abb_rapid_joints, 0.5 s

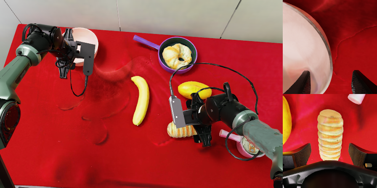R joints 25 102 -53 6 40 -84, 279 -167 75, 3 10 -99, -97 -22 -6, 82. L joints -5 123 -94 1 54 84, 470 254 105, 19 5 -98, -98 1 -19, 42. Camera 73 -12 863, 35 2 -93, 7 -100 0
T_ROB_R: MoveAbsJ [25.1,102.2,-52.6,5.7,40.3,-84.2], vmax, fine, tool0;
T_ROB_R: g_MoveTo 81.5;
T_ROB_L: MoveAbsJ [-5.4,123.3,-93.7,0.8,53.8,83.7], vmax, fine, tool0;
T_ROB_L: g_MoveTo 42.2;

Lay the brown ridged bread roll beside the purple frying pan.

T_ROB_R: MoveAbsJ [25.5,109.0,-49.3,7.3,29.7,-86.0], vmax, fine, tool0;
T_ROB_R: g_MoveTo 82.2;
T_ROB_L: MoveAbsJ [-4.9,128.0,-92.8,0.6,48.5,84.2], vmax, fine, tool0;
T_ROB_L: g_MoveTo 41.4;
